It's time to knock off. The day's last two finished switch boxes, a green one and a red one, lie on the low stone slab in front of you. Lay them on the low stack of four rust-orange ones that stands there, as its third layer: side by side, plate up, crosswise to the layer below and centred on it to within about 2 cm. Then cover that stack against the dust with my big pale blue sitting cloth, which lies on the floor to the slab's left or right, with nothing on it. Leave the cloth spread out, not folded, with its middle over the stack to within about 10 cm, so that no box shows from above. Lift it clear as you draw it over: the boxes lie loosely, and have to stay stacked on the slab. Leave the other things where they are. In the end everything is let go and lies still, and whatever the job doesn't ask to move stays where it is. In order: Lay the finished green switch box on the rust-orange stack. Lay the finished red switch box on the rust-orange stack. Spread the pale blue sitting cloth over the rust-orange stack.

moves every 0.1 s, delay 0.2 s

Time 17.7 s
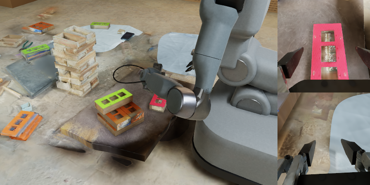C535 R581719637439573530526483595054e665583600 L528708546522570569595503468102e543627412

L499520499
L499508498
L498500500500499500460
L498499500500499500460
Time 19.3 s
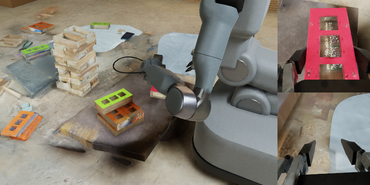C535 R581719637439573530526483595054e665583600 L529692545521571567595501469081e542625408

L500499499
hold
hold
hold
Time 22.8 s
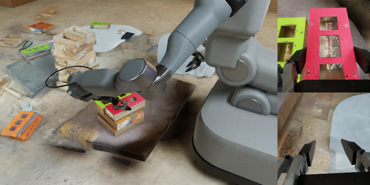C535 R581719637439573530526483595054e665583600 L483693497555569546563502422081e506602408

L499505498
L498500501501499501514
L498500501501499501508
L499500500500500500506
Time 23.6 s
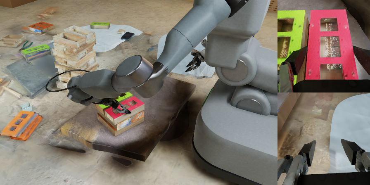C535 R581719637439573530526483595054e665583600 L482697496554570547563502423088e504600409

L500478499
L499471500
L499470502
L501482502e494485493
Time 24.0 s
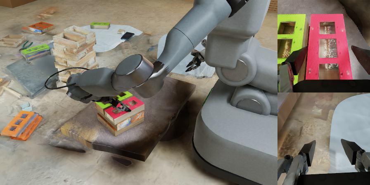C535 R581719637439573530526483595054e665583600 L482690496554570547564502423088e503597406

L501493501e494489497
L501500499
hold
hold
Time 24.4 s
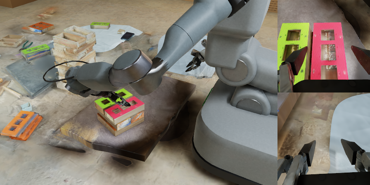C535 R581719637439573530526483595054e665583600 L482686496554570547564502423088e502594404

hold
hold
R504510502499501498479
R506517504499501496479
R506518505499501496485
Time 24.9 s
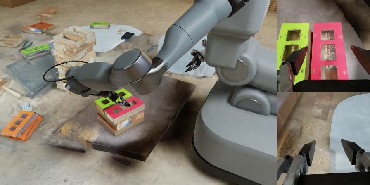C535 R581720637439573530526483595051e665583600 L482686496554570547564502423088e502593404

R505514505500501497495
R504511504
R502509502
R501508501
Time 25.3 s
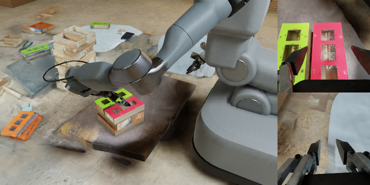C535 R583726639443576530527483595033e664588599 L482686496554570547564502423088e502593404

R500508500
R500506500
R500505501
R500504501
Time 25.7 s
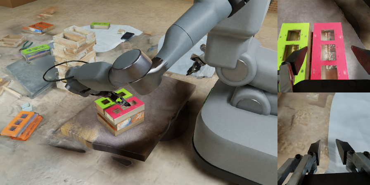C535 R583729639443576531527483595033e663590597 L482686496554570547564502423088e502593404

R500504500
R500504500
R500503499
hold
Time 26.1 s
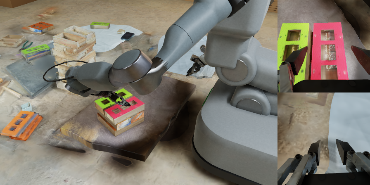C535 R583731639443576531527483595033e663592597 L482686496554570547564502423088e502593404

hold
hold
R500501499500499500485
R500501499500499500485
R500503498499500499482
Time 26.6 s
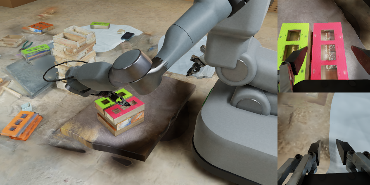C535 R583731639443576531527482595030e663592596 L482686496554570547564502423088e502593404

R501505498499500499487
R502504499500500499481
R504503500500500499485
R504502501500500499490
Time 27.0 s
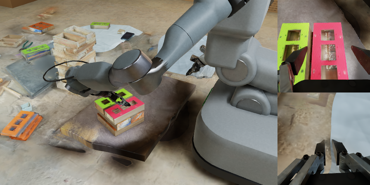C535 R583731639442576530527483595014e663592596 L482686496554570547564502423088e502593404

R504502501500500499490
R504502501500500499490
R504482499
R503462496
R497449494
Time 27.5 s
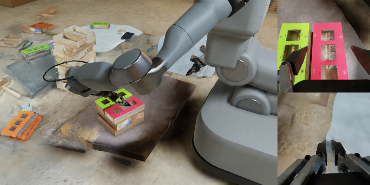C535 R583730638443576530527483595012e663590597 L482686496554570547564502423088e502593404

R493448490
R494469490
R495490492
R498499496
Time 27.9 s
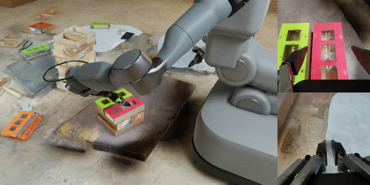C535 R583712637443577530527482595011e665574604 L482686496554570547564502423088e502593404

hold
hold
R492487494497501501490 L499498503499496500500
R485475489493501502490 L498495505497491501500
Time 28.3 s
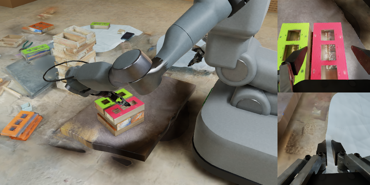C535 R583712636443577530527483595011e665572605 L482686496554570547564502423088e502593403

R479468486492500503490 L498493505497490501500
R486479489495500502490 L500494503498494500500
R487480488494500502490 L499495504498494500495e498489493
R485475487492501503490 L497494505497491501495e499487490
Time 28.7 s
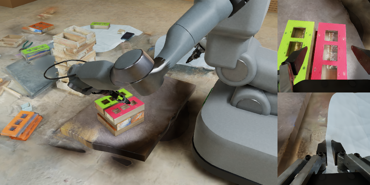C535 R578704633442578525529491595011e663564609 L481684497549572550571500430088e503591400

R479468487493500504490 L497493504497491501500
R486479489495499502490 L500494504499494501500
R486479488494500502490 L500495504498494501500
R484474487493501502490 L498494504497491500500
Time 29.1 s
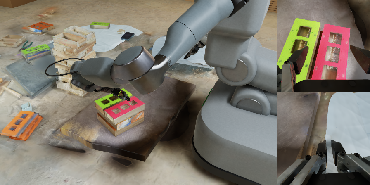C535 R573695628439578518530502595011e659555613 L479682499542574552579498439084e503588397

R480469485492500503490 L498492506497490500500
R486480488495499503490 L499495503498494501500
R485483487495500502490 L499495504498494501495
R481480482492501502491 L498494505497491500495
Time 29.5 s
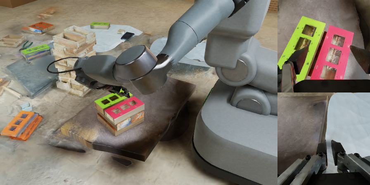C535 R567686624437577511531512594011e654545616 L478680500536576554586496449084e505586394

R475474480491500504491 L498492505497490501500
R483483487494500503491 L499495504499494501500
R482489486497500502491 L500495504498494500500
R477489480497501501491 L497494504497491500500
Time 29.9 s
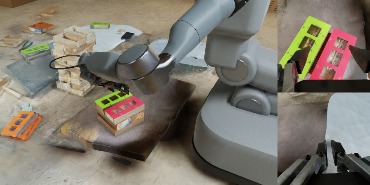C535 R561679617435576504532523592011e652541617 L477678502529579555591495459080e506584391

R471486475496501502491 L497491506497490501500
R479489483497500502491 L499495503498494501500
R479494483498501502491 L501495504498494501494
R476498479498502501491 L497495503497491501494
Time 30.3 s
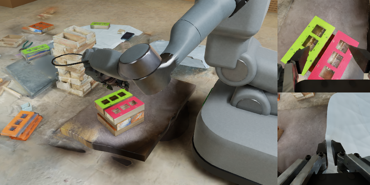C535 R553675610434575501533527590011e654544616 L475676503522581555595494471080e507583390

R470497472497501503491 L498492505497491501500
R478496483498500503491 L499494503498494500500
R479496484498501502491 L499494504498494500500
R475498481498501501491 L497494504497491501500
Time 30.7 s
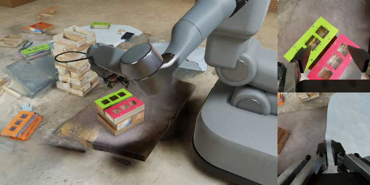C535 R544675601433574500534531589011e659556612 L474674504515583554598494482074e507583389

R470497473497501502491e510551481 L498492506497490501500
R479497484e506535486 L500495504499494501500
R480499484498501502491 L499495504499494501495
R476503481498501502491 L498494504497491500495e491485501
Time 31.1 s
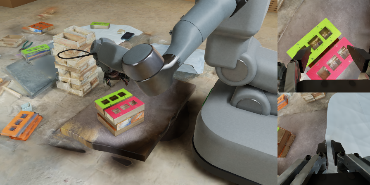C535 R536676593432574499535534587010e662572607 L473671506508585552600494494074e508583389

R473505474496502502491 L498492506497490501500e478465504
R483503484 L498495501497495502500
R486509486501500500491 L499496500496495501500
R484518482503500499491 L498495503496491500500
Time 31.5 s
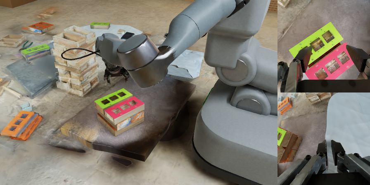C535 R527677584431572497536538585010e661587601 L472669507501586550600494507070e503576389

R481521475503501499491 L496493502496491502500
R487513485 L498496501497495502500
R491517487503500498491 L500495503497495501495
R491526488506500497491 L498494504497492500495
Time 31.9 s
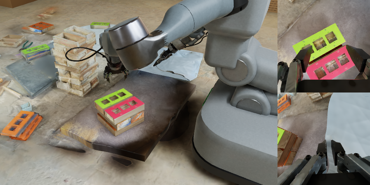C535 R521683577431573500537534586010e656600595 L470667508495589546598496519070e498566392

R491532480506500497491e485533476 L498492505497492501500
R495521488504500498491e491521483 L499496502497495501500
R496522489503501497491 L500496503497495501500
R494528490506501497491 L498494503497491501500
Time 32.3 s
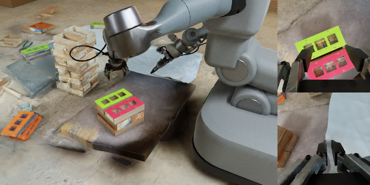C535 R518692571434574506538527589010e651610588 L470665509490590542595497530066e494561396

R493534483506500497491 L498492506497491501500
R497523489504500498491 L500495504498495501500e492488511
R496522490504500498491 L499495504498495501494e491485513
R495524491505500498491 L497495502497493501494
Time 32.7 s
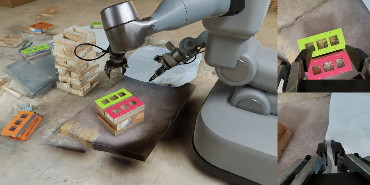C535 R515702566436576512539519590010e646618582 L469663510485592537591499541066e491559400

R496525487504500497491 L498494505498494501500
R497521492503501497491 L499495504498495501500
R497516494503500498491 L499496503499496501500e492484513
R498513496 L500497503e493479512
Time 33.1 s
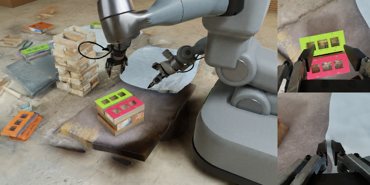C535 R513710562438577516540513591010e641623577 L468661511481593532587501550060e488555405

R499511497e498505491 L499499499
R498509497e499504492
R499509497
R499508498 Le496485508
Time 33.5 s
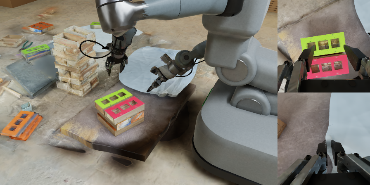C535 R512714560439577518540510591010e638625573 L468660512479593531585502552060e486550408

R499508498 Le496481510
R499507497 L499499498
R499505498
R499502499
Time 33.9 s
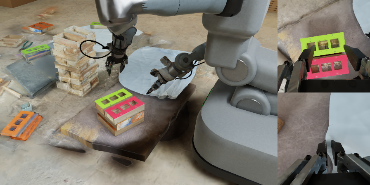C535 R512717559439577518540510591010e637626572 L468660512479593531586502552060e485547410

Le497488507
Le497489507
hold
hold
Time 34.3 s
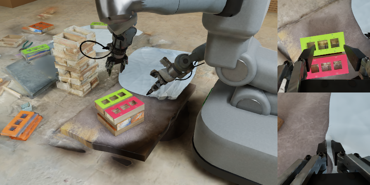C535 R512718559439578518540510591010e637627571 L468660512479593531586502552060e485545410

hold
hold
hold
hold
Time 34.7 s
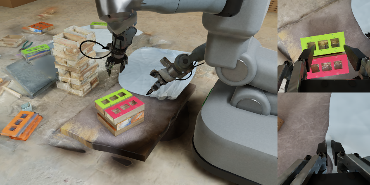C535 R512718559439577518540510591010e637627571 L468660511479593531586502552060e485544411

hold
hold
R500500500500500500521
R500500500500500500521
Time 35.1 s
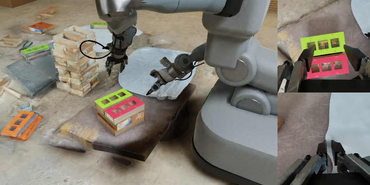C535 R512718559439577518540510591010e637627571 L468660512479593531586502552060e485544411

R500500500500500500517
R501500500500500500505
hold
hold
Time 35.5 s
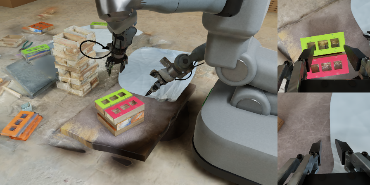C535 R512718559439577518540510591029e637626571 L468660512479593531586502552060e485544411

hold
R502486503500500500513 L504505509502495501500
R503471506500500500513 L508511518504491501500
R501464508500501501509 L513514520504491501500
R505466513499501501508 L511513519505490502500
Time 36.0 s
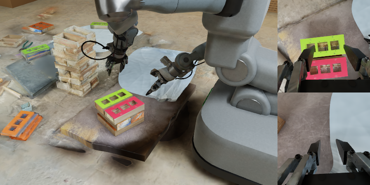C535 R513715559440578518540510591036e638626572 L468661514476592532583502556060e484545413

R512471518499500500506 L512513520505490502500
R513473523 L512514518505491501500
R514475521500500500505 L511514519505491501500
R516476523500501500505 L510514519505490502500
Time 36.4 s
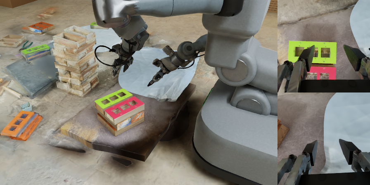C535 R516703565440578518540511591046e644621578 L473666522469588535573499568060e481552421

R516477523 L510514520505490502500
R516477523500500500505 L510514519505490502500e501531520
R517477523 L509514519505490502500e502533521
R516477523 L510515519504490501500
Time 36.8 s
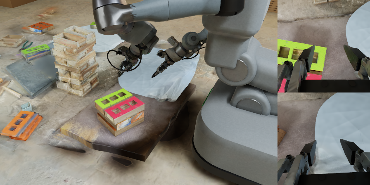C535 R523694574440578518541511591052e651613585 L477671531461585537563495577060e480561430

R515477522500500500505 L508514519504490502495
R515477524 L508514520505489502495
R515477523 L508515518505489502500
R516477523500500500505 L507515517505490502500e511531521
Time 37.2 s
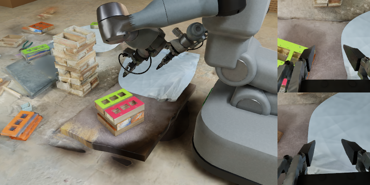C535 R529685584440578518541511591057e658601592 L481676539454581536551491585058e481573440

R517477523 L506517516505490502500e513533519
R516477524500501499500 L507518515505489501500
R516478522500501499505 L507522517503492501500
R515477523 L505526518501496501500
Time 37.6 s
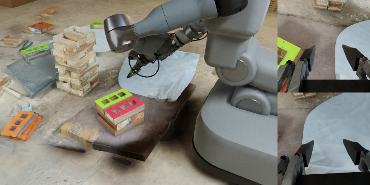C535 R536677593441579518541511590062e663586600 L485682546446576536539485591056e485585450

R516478523e496437525 L504527516500497501500e519531513
R516478523500499499505e482422530 L503529514e522534507
R517479522 L504534512
R515481520 L502532511
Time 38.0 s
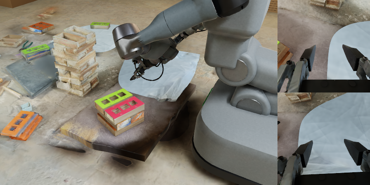C535 R543668603441579518542511590066e661563609 L489691555443574535534483592056e492595458

R512490511 L499520506
R509499503 L499516504e515518499
L500516506e516520498
L503518504
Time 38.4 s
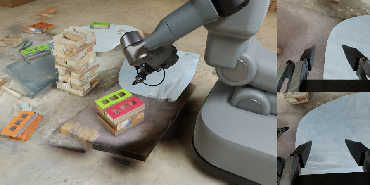C535 R548662609442579517541511590070e644531618 L490701559443575534534483593056e498603461

L500514503
L498511503
L499509502
L500508502e510510498
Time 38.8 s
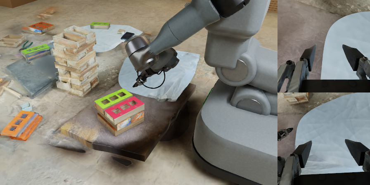C535 R548662609442579517541511590070e643531618 L491707562443575534533483593056e503608462

L499508501e510511497
L500510500
L499508501
L499504501
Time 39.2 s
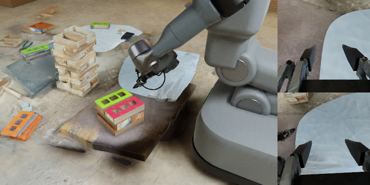C535 R548662609442579517541511590070e643531618 L492709563443575534533483593056e506611462

L499502499
hold
L499501499
L499501499
